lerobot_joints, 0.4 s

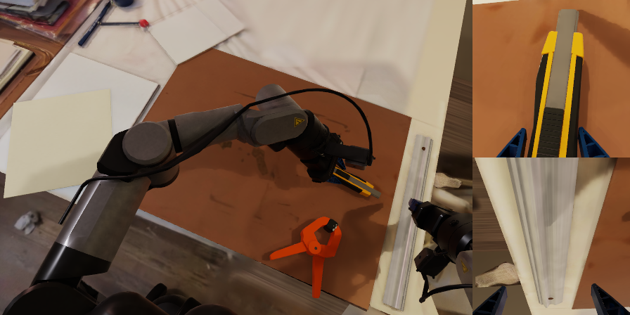R joints -104 -82 94 -94 89 -50 -58, 554 -270 75, 55 11 -83, -16 99 2, 63. L joints -92 35 -70 -54 -62 -53 -38, 540 -71 30, 19 -67 -72, -98 -17 -11, 37. Camera 165 18 744, 35 20 -92, 54 -84 2
{"right_j1.pos": -104.1, "right_j2.pos": -81.9, "right_j3.pos": 93.5, "right_j4.pos": -94.1, "right_j5.pos": 89.4, "right_j6.pos": -49.9, "right_j7.pos": -57.6, "right_grip.pos": 63, "left_j1.pos": -92.4, "left_j2.pos": 34.6, "left_j3.pos": -70.4, "left_j4.pos": -54.3, "left_j5.pos": -61.6, "left_j6.pos": -53.2, "left_j7.pos": -37.6, "left_grip.pos": 36}

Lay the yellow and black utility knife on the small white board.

{"right_j1.pos": -104.1, "right_j2.pos": -81.9, "right_j3.pos": 93.5, "right_j4.pos": -94.1, "right_j5.pos": 89.4, "right_j6.pos": -49.9, "right_j7.pos": -57.6, "right_grip.pos": 63, "left_j1.pos": -93.1, "left_j2.pos": 37.3, "left_j3.pos": -70.6, "left_j4.pos": -58.5, "left_j5.pos": -61.8, "left_j6.pos": -53.0, "left_j7.pos": -40.1, "left_grip.pos": 0}
